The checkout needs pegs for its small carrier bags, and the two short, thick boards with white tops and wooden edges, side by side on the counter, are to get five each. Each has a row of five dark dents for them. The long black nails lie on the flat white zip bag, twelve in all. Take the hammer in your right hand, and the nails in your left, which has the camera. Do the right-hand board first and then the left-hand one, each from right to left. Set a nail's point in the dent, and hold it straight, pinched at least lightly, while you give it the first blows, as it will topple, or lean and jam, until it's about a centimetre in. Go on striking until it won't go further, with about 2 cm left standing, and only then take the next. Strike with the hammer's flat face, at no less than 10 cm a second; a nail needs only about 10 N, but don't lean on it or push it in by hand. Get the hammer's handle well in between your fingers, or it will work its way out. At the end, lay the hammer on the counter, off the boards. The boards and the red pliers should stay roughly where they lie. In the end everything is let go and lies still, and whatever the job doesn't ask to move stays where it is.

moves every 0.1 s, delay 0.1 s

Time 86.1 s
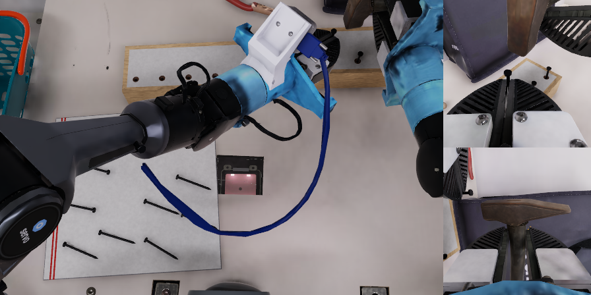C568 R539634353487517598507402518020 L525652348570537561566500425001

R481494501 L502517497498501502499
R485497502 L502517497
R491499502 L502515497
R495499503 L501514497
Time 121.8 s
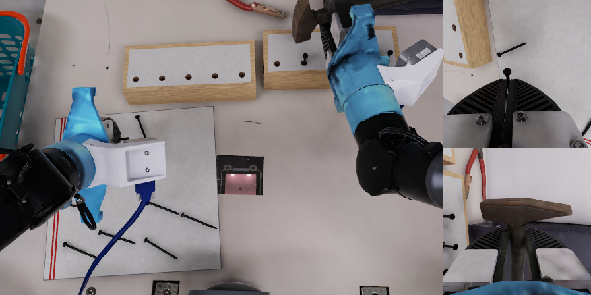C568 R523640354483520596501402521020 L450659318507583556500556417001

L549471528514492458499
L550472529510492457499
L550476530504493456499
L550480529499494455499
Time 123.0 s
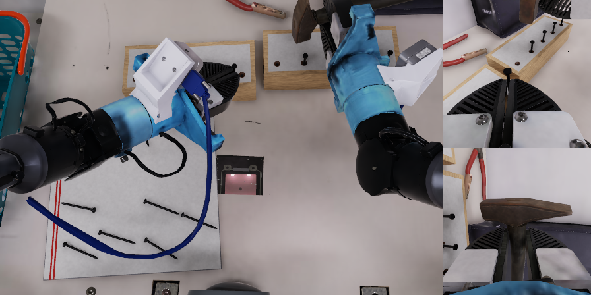C568 R523640354483520596501402521020 L491655338570543557563501422001

L504488507503500497499
L503487507503500497499
L503488507503500497499
L503488507503500497499
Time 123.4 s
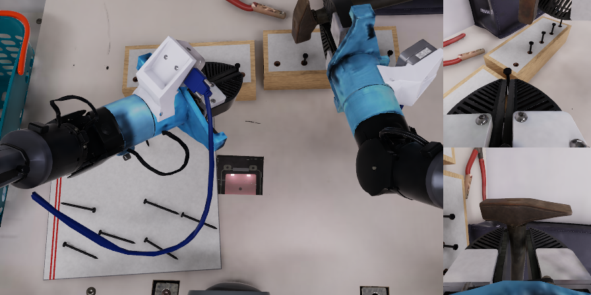C568 R523640354483520596501402521020 L492655338571542557563500422001

L502490505502500498499
L500495503
L500498501
hold
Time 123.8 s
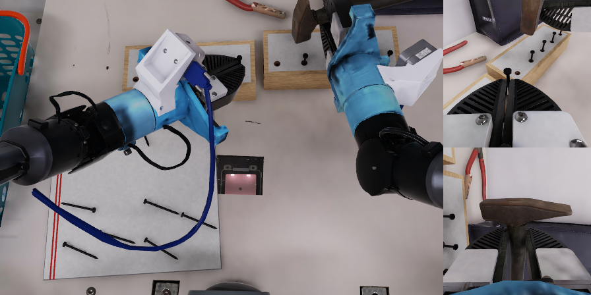C568 R523640354483520596501402521020 L492653340571540557563499422001

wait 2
R500497500 L506499504
R500494500 L512499507
R497488500 L522502513
R495483499 L530507516
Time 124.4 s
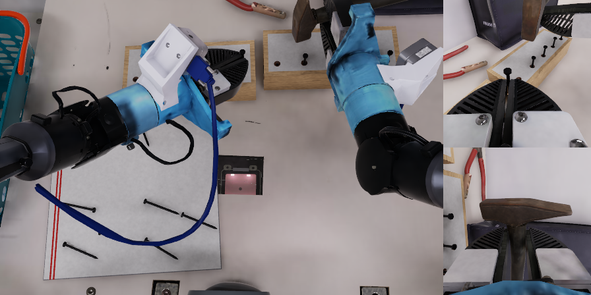C568 R523639354483520597500402520020 L495652342572538558563500422001

R489481498501500501490 L529510516
R484481497 L525512514
R479486496501501501490 L516513509500499501499
R476490496 L510513505
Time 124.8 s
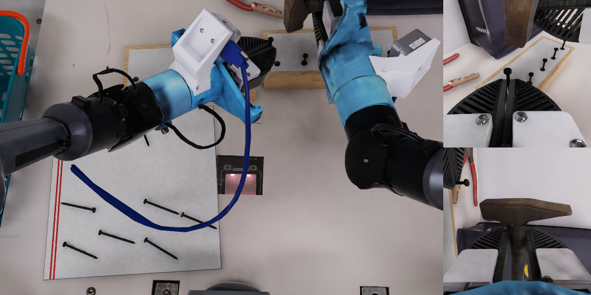C568 R519634354484518597501402518020 L504654347572538558563499422001

R480494497 L505510502
R485499498 L504505500
R492501499 L504502499
R497501500 L504501499
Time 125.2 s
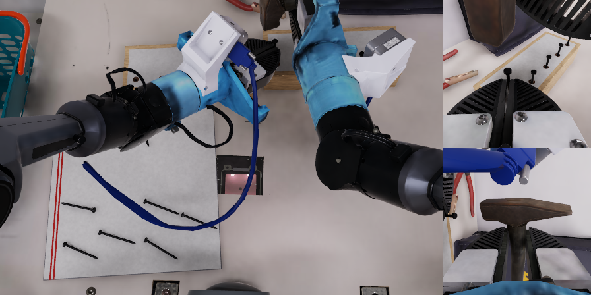C568 R512631353484517597502402518020 L505657348571539558564499423001

L503501498
L503501498
L502501499
hold
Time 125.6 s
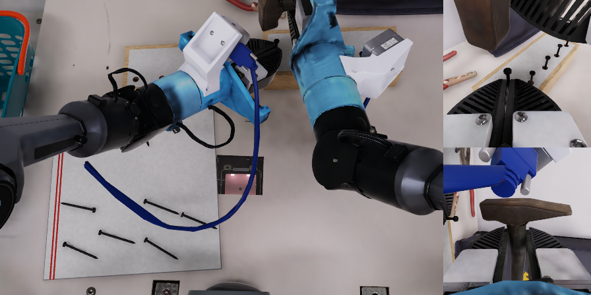C568 R512632353484517597502402518020 L506657348571539558563500423001

hold
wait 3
R501501499499500502490 L501501499
R503501499498500504490 L501503499
R503501500499500504490 L501504499
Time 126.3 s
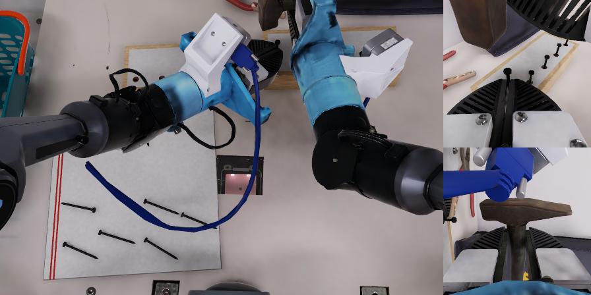C568 R512631354484517597502402518020 L506657348571539558563500422001

R503502499499500503490 L500505499
R502501499 L499504499
R502502498 L499503499
R509546493492501499490 L499503499
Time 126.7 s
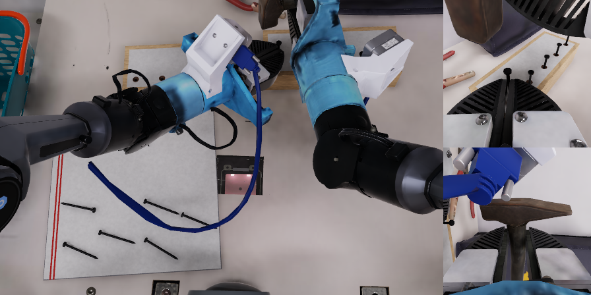C568 R512631354484517597505402518020 L506657348572538558563500422001

R517589487486502497490 L499503499
R508538494494501499490 L499503499
R497466503504499502490 L499502499
R495453505506498500490 L500496500
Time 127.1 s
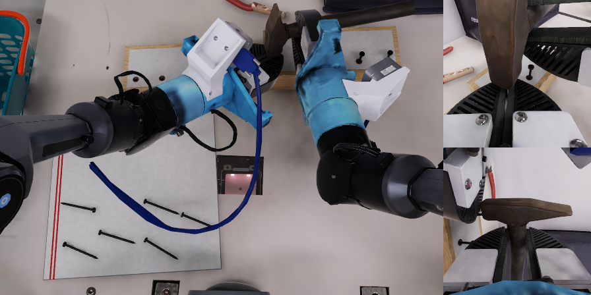C568 R514644352485523596505403524020 L506659347571540558563500422001

R497463505505499501490 L500497500
R508528497496502499490 L500499500
R517588489486503496490 L500500500
R508539495493502498490
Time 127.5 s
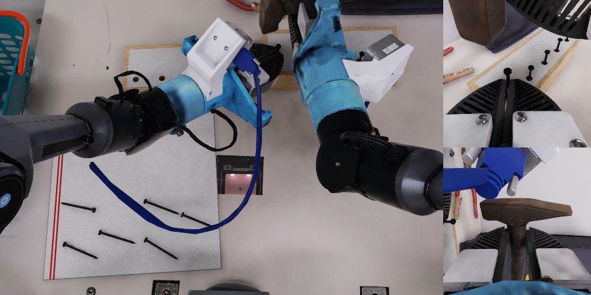C568 R513637353484519597505402520020 L506659347571540558563500422001

R496467503503499502490
R494453505506498499490 L501497501
R496463504505499501490 L501498501
R508529496496502499490 L501500501
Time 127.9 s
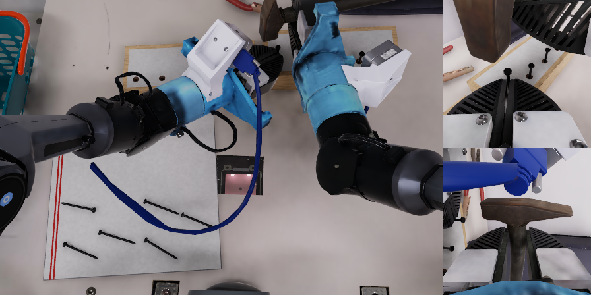C568 R512635353483519597504402520020 L506660347571540558563500423001

R517588489486504497490 L501502501
R509539495493502499490
R496467502503499502490
R493453504505498499490 L501497501
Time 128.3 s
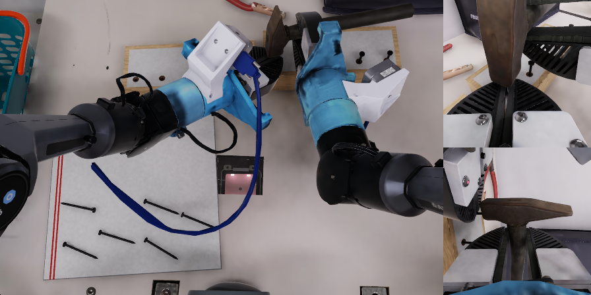C568 R514645352485524596505403525020 L506661347571540558563500422001

R496464504505499500490 L501498501
R507529496496501498490 L501500501
R516589488486503496490 L501502501
R508539494493502499490 L501502501
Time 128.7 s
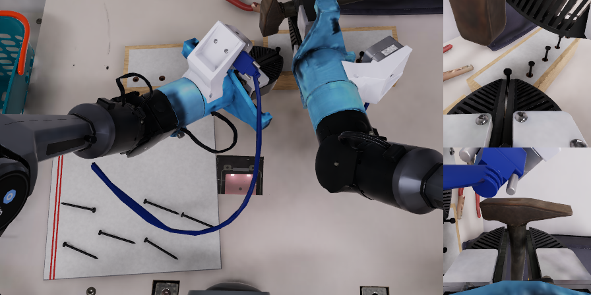C568 R513639353484520597504402521020 L506661347571540558563500422001

R497467503503499502490
R494453504506498500490 L500498501
R496464504505499501490
R501485502
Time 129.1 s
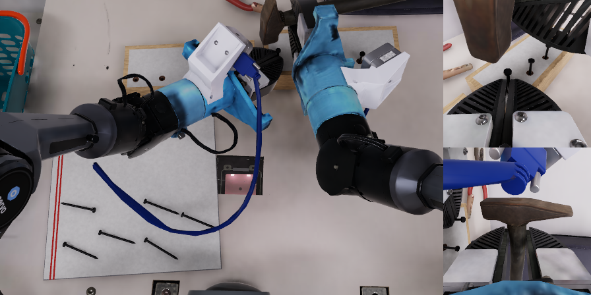C568 R512637353483520596504402521020 L506661347571540558563500422001

R503500500
R503502500
R503501500
R502500500
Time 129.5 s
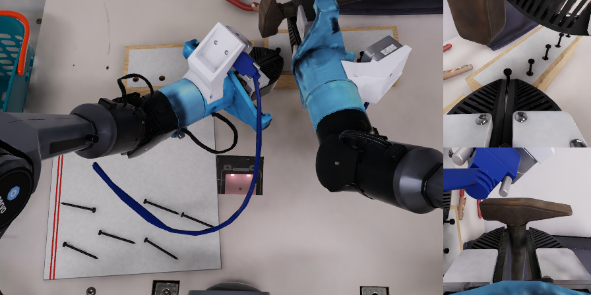C568 R512635354483519597505402520020 L506661347571539558563500422001

hold
hold
hold
hold
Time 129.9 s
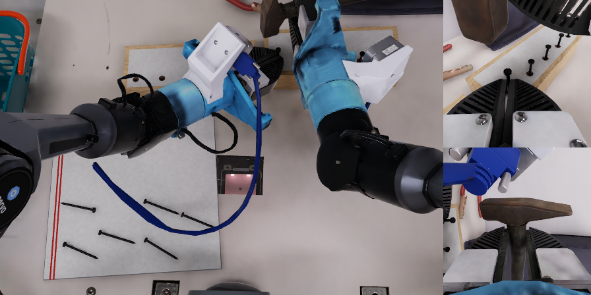C568 R512635354483520597505402521020 L506661347571539558563500422001

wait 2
L500500500500501501519
L500500500500501501519
L500501500500500501513
L499503499
L498504499
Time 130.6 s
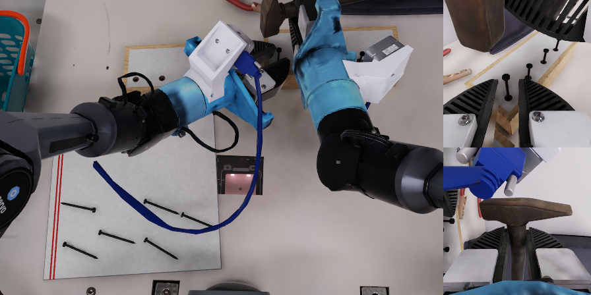C568 R512635353483520597505402521020 L507660348572538558562501422019

L497504499
L497504500
R500498500 L489500491
R501496501501501500490 L480495483498498501500
R501496501 L469492469492492501500
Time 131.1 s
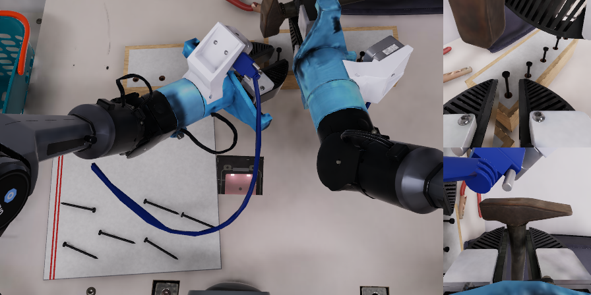C568 R512635353484520597505402521020 L505660346572539558563500422019

R500497501 L461490460486486500500
R506538495495502499490 L459493456479480498500
R512580490489503497490 L461497455475477496500
R504534496495501499490 L465501457473476493500
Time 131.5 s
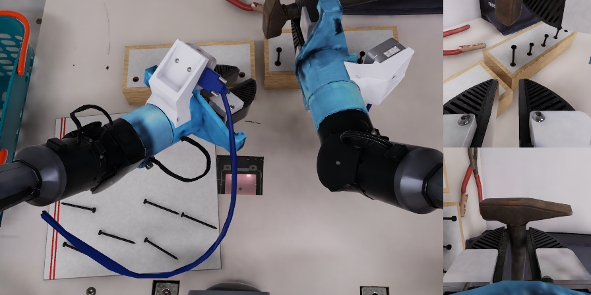C568 R514639353486522597505403523020 L493655334562547563574490434019

R493471503504498501490 L467504459472475492500
R490452506508497500490 L470506461471475490500
R493463506507499500490 L472507462471475490500
R504527497497501499490 L475508464470476489500
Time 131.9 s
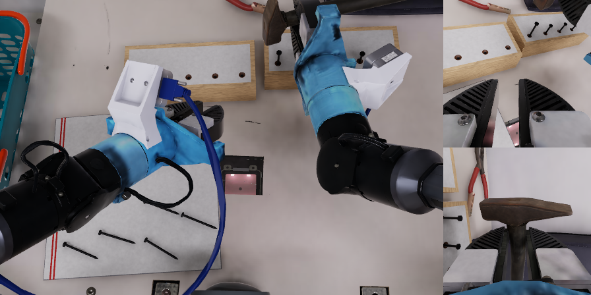C568 R513638353484521596505403522020 L481654322548561563588468464019

R513584489487503497490 L477509466470476489500
R506539495494501499490 L480509468470476490500
R494473503503499501490 L482506471471475490500
R491453507507498500490 L483505474471475491500
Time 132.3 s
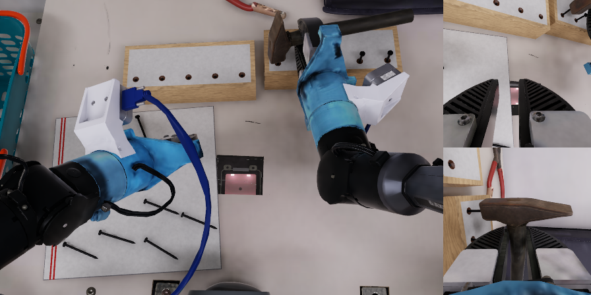C568 R515649352486527595505404528020 L473657311539576552588452503019

R494464506507499500490 L484506476471474492500
R505531496497501498490 L486507478470475492500
R513590488486502496490 L487507479470474493500
R505543494493501498490 L488509481469475494500
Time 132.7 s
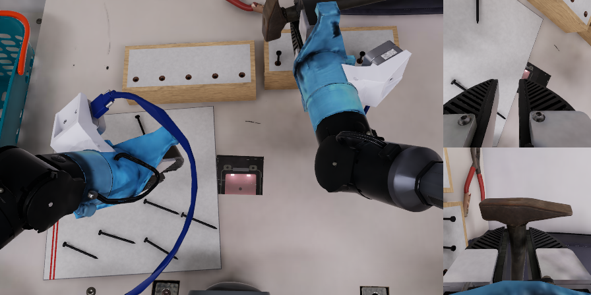C568 R514642354486523596504403524020 L468658304533587536577453543019

R495473503503499502490 L489511481468475495500
R492457505506498499490 L491513483467476496500
R495466505506499500490 L492514484467477497500
R498486502503500500490 L495514487468479497500
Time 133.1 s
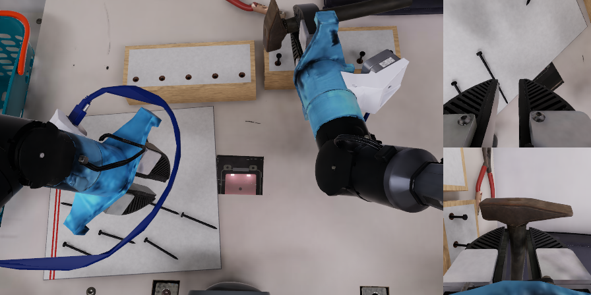C568 R513642354485524596504403524020 L464660299531594514557470576019

L496514488470481498500
R500503500 L498511491476486498500
R500502500 L499509493482490499500
R499502500 L500505494488495499500
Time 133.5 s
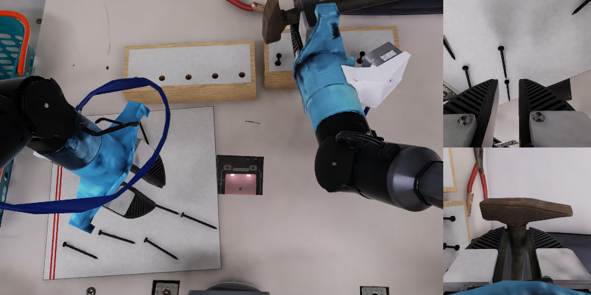C568 R513640354485522596504403523020 L463664297532595494539493592019

L500503496493498500500
L500502497496499500500
L499502497497500500500
L499502496497500500500
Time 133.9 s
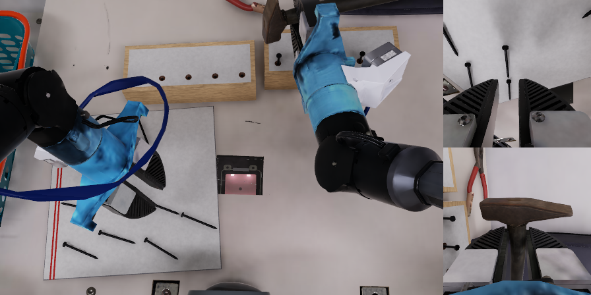C568 R513640354485522596504403523020 L463664296533594490537497593019

L499502496497500501500
L500502497
L500501498
hold
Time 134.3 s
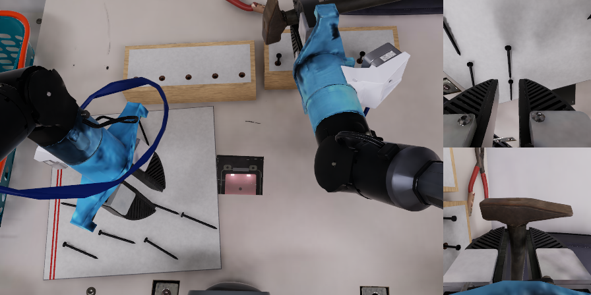C568 R513640354485523596504403523020 L463665296532594488536499593019

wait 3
L499495500502500499500
L500490500505500498500
L500496500502501499500
L500505499498501500500
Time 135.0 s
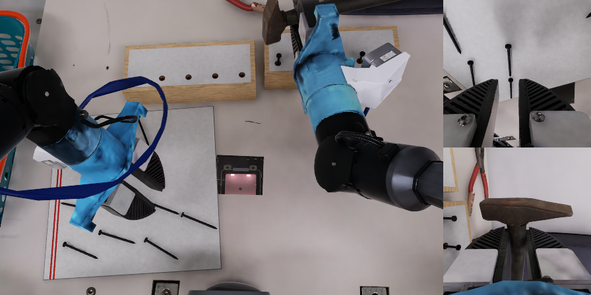C568 R513640354485523596504403523020 L463664296533594489536498593019

L500506499
L500504499
hold
hold
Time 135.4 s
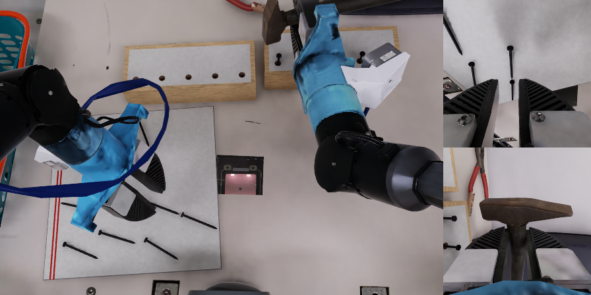C568 R513640354485523596504403523020 L463665295532594487536501593019

hold
L500495501503500499500
L501489501506500498500
L501495500503500499500
L500504499498500501500
L500507499
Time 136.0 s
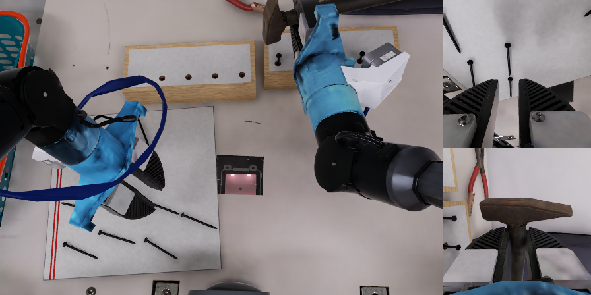C568 R513640354485523596504403523020 L463664296533594489536498593019

L500505499
hold
hold
hold
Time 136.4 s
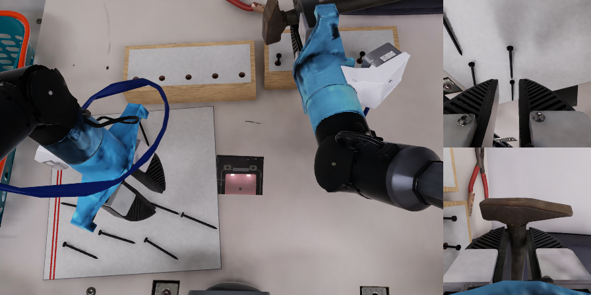C568 R513640354485523596504403523020 L463665295532594487536501593019

L500495501503500499500
L500489501506500498500
L500496500503500499500
L500504499498500500500
L500507498
L500505499
